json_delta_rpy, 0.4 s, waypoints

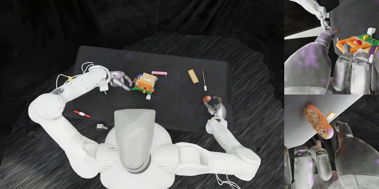R 376 -490 76, 70 34 -63, -45 89 -1, 58, tips -53 -63 201, -50 -132 202, -24 -78 98, -3 -82 92, 18 -87 80. L 403 65 268, -54 -63 -56, 77 -10 -64, 36, tips -47 71 198, -46 115 198, -25 75 101, -5 78 96, 15 80 86. Camera 42 -27 1288, 30 1 -96, 2 -100 -1

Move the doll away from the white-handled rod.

{"right": {"position": {"x": -5.8, "y": -5.4, "z": -4.4}, "rotation": {"roll": -0.1, "pitch": 0.9, "yaw": -1.1}, "grip": 0.64, "thumb": {"thumb_x": 0.1, "thumb_y": -0.2, "thumb_z": 0.0}, "index": {"index_x": 0.1, "index_y": 0.3, "index_z": 0.0}, "ring": {"ring_x": 0.0, "ring_y": -0.1, "ring_z": -0.1}}, "left": {"grip": 0.41, "thumb": {"thumb_x": 0.2, "thumb_y": 0.5, "thumb_z": -0.1}, "little": {"little_x": -0.1, "little_y": 0.1, "little_z": -0.1}}}
